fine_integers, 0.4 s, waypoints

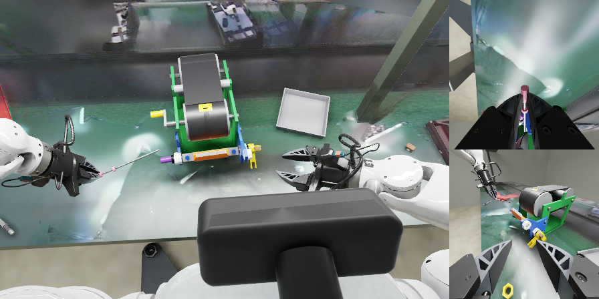R 360 -127 170, 42 81 -41, 89 -46 0, 46. L 384 365 128, 18 -39 -90, 93 37 2, 13. Camera 11 48 872, 50 -3 -87, -5 -100 0
35951,-12709,17036,-19205,-11618,-12423,4583,38399,36487,12759,15444,22638,-3248,1251

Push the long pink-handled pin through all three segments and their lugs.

35933,-12684,17052,-19201,-11619,-12415,4658,37195,35977,13403,19250,21303,-3611,0
